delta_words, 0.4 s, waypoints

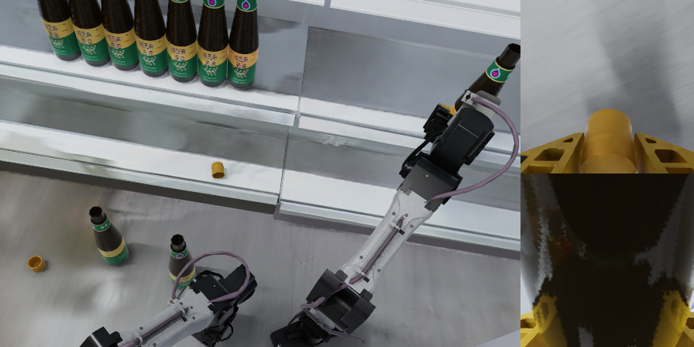R 467 624 557, 54 23 81, 83 0 -56, 59. L -9 1030 235, 1 100 1, 54 -1 84, 33. Camera 1108, 8 84 54, 100 -10 0

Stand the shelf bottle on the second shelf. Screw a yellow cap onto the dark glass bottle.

R left 22 up 8 near 61 tipaway 2 ccw 3 tipright 1 close 41 L right 5 up 47 away 15 tipaway 5 ccw 3 tipright 4 close 33
